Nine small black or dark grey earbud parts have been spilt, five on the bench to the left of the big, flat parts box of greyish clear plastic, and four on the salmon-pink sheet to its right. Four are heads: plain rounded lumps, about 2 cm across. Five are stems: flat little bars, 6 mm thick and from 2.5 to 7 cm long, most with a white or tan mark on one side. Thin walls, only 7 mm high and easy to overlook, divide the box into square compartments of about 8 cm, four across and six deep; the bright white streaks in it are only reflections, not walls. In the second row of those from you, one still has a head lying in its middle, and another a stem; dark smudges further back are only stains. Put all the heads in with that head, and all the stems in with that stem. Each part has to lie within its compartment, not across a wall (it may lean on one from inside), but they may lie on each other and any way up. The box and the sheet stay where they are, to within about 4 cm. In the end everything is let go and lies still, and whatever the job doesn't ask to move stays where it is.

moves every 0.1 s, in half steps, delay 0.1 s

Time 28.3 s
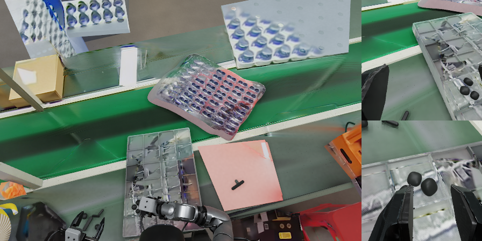C564 R456759287423558527529495595033e534734265 L416731271525526593597496475080e440739207

R578498597486574525500e556500473
R606504605485586523500e558498469
R637512608485596521500e559492466
R666520601482604515500e561488464
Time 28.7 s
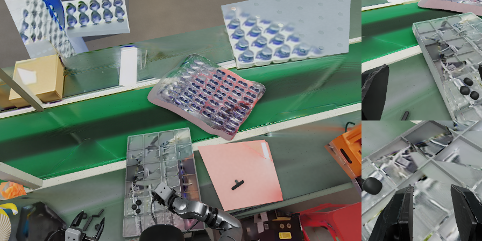C564 R471760301435554553566506575033e543734260 L416731271525526593597496475080e440739207

R692524587481610511500e559484464
R711526566481612505500e555480465
R725530539480614499500e551476466
R725528513479610495500e545474467
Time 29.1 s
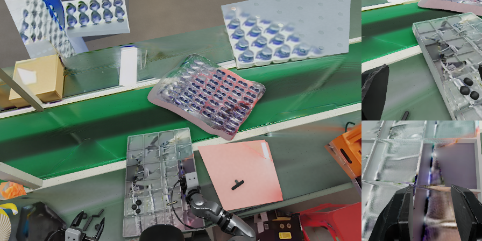C564 R505766315477560576597514518033e553731254 L416731271525526593597496475080e440739207

R716524486480604491500e542472469
R699516466480596489500e536472472
R673508454482584491500e531472477
R640504454487570492500e525476482
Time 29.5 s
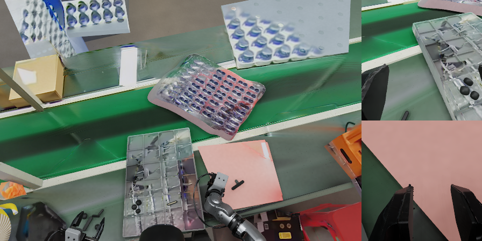C564 R540771311525570567591507459033e560727248 L416731271525526593597496475080e440739207

R607500459491554491500e518480487
R569498473495534493500e511488492
R539496488497518494500e505492495
R522496497499508496500
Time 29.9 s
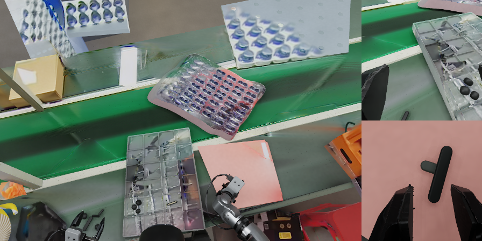C564 R556771305544573552576501435033e563724246 L416731271525526593597496475080e440739207

R514496500
R512494502
R512496502
R511496502
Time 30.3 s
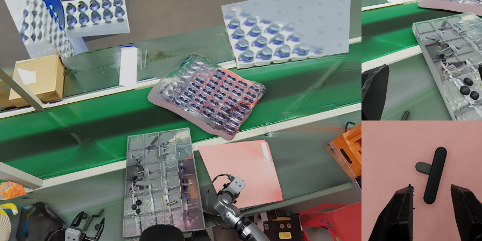C564 R557771305545573551574500433033e563724246 L416731271525526593597496475080e440739207

R508496501
R506496501
R504498501
hold
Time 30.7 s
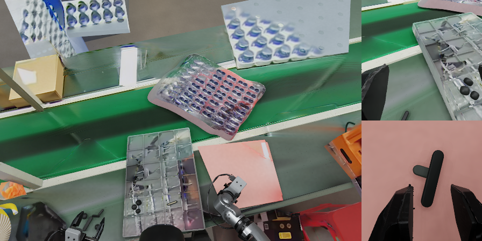C564 R558771305546573551574500433033e564723246 L416731271525526593597496475080e440739207

hold
hold
R505506503500514500500
R507514505500530500500
R507520507500540500500
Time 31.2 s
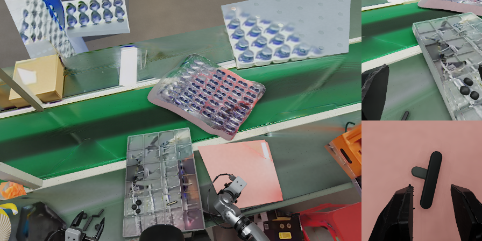C564 R558772305550573547569500427033e562725247 L416731271525526593597496475080e440739207

R511522506500542498500
R511528502500528498500
R506532499500512498500
R504528499
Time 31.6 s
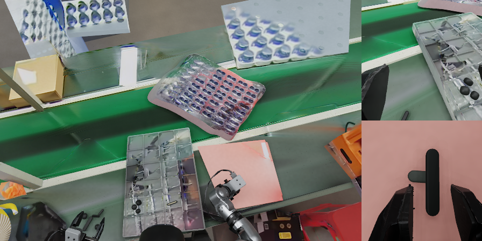C564 R560776306558573537554500416033e557730250 L416731271525526593597496475080e440739207

R498526500
R496516501500498500468
R494508501500498500468
R494502501500498500481
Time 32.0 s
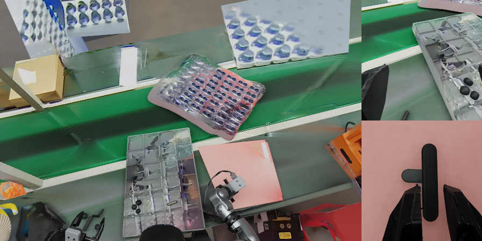C564 R561779306559572537553500415017e555731250 L416731271525526593597496475080e440739207

R494502501500498500488
R494502501498498500488
R494502501498498500488
R494466501502490502490
R494430501504484501490
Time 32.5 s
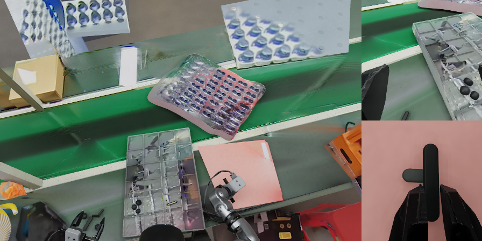C564 R560778306559572538554500416014e556730250 L416731271525526593597496475080e440739207

R500410500509470505490
R502410498511462508490
R500442500507472509490
R487470506506486509490
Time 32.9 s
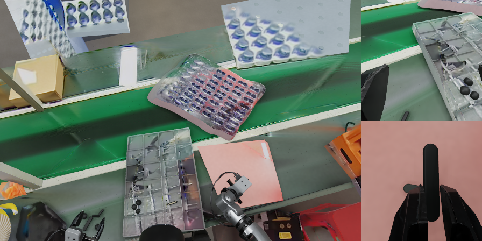C564 R563764305551569551569503428014e565722246 L416731271525526593597496475080e440739207

R487494506503498506490
R496496503
R500496502
R503494504
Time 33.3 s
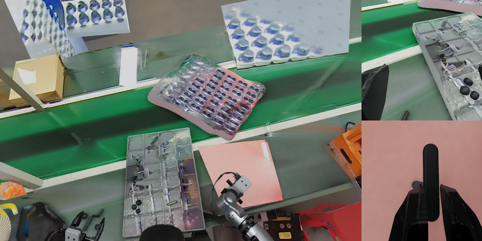C564 R561764305548571552570506428014e566720245 L416731271525526593597496475080e440739207

R503496504
R502496502
hold
hold
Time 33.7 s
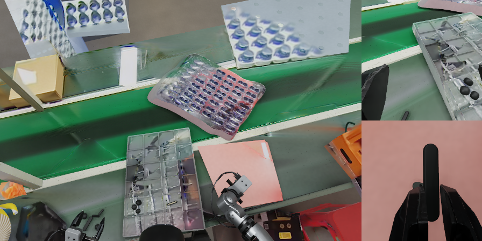C564 R561763306548570552570506428013e566720245 L416731271525526593597496475080e440739207

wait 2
R495500505500496500490e500498502
R478498518504486501490e499500506
R453496534506470501490e496502515
R422496547508452501490e493504521
R393494555511436502490e488504528
R367492555512424502490e485504535
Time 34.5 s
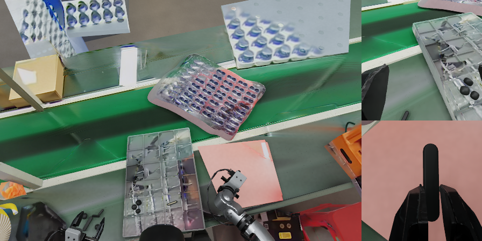C564 R552761313536567565582511443013e565720248 L416731271525526593597496475080e440739207

R343490547512414500490e482504541
R324492530512404498490e479502546
R315496505509396494490e477498548
R312502479505390491490e476492550
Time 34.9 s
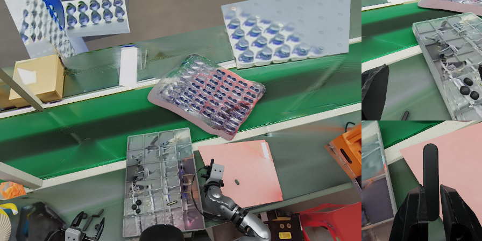C564 R525756322497559581599515493013e562720256 L416731271525526593597496475080e440739207

R319508454502388486490e472488553
R337520429497388480490e470486553
R364532410492392475490e470482551
R397540399489398469490e469478547
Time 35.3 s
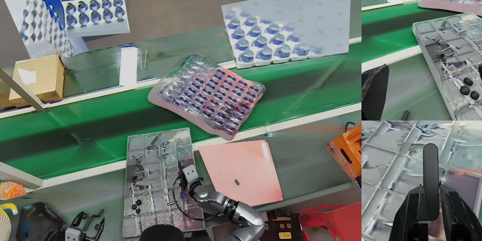C564 R492756314447559561578505562013e557717266 L416731271525526593597496475080e440739207

R431546397486406464490e469474545
R462550401484416460490e470474541
R488550411483428458490e471474537
R510546423483440458490e472474531
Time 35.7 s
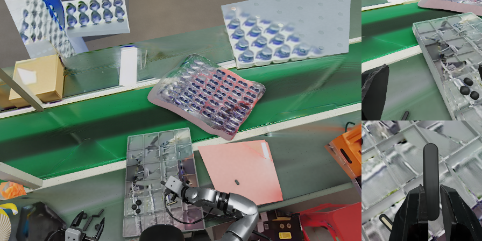C564 R482762298438574526536498593013e552712274 L416731271525526593597496475080e440739207

R523540438486450462490e476476526
R529532451486462466490e481478519
R527524465490472473490e484484515
R519516477491482481490e487490510
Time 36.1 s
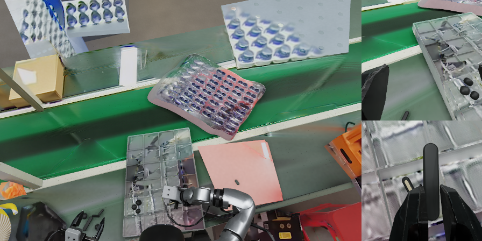C564 R486766290450586507512499599013e549709277 L416731271525526593597496475080e440739207

R510510488494492491490e493496505
R503504493497498494490
hold
hold
